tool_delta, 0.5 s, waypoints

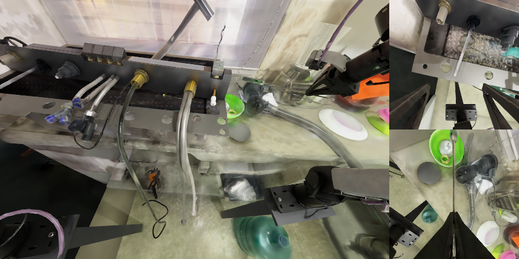R 383 210 327, -17 91 38, 56 -23 80, 2. L -490 149 226, -5 89 45, 99 -2 14, 90. Camera 463, 5 80 60, 100 -6 0

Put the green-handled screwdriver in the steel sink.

R562504461486509501498 L500500500
